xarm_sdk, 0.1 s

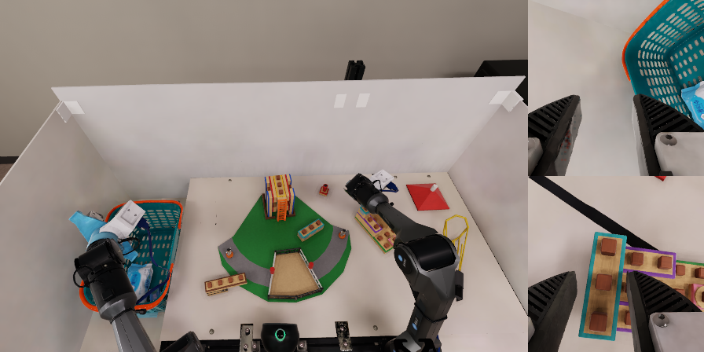R 438 -308 92, 30 -48 -82, -82 -57 3, 43. L 267 476 282, 64 46 -61, -29 -60 -75, 43. Camera -80 70 905, 63 0 -78, -2 -100 -1
right.set_servo_cartesian([438.2, -308.5, 92.3, 177.6, -34.6, -53.7])
right.set_gripper_position(391)
left.set_servo_cartesian([266.7, 476.0, 281.8, -129.4, -14.7, -42.8])
left.set_gripper_position(394)

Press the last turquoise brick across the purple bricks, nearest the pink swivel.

right.set_servo_cartesian([435.8, -291.1, 116.9, 176.4, -33.5, -42.2])
right.set_gripper_position(766)
left.set_servo_cartesian([266.8, 476.0, 281.7, -129.5, -14.8, -42.8])
left.set_gripper_position(398)
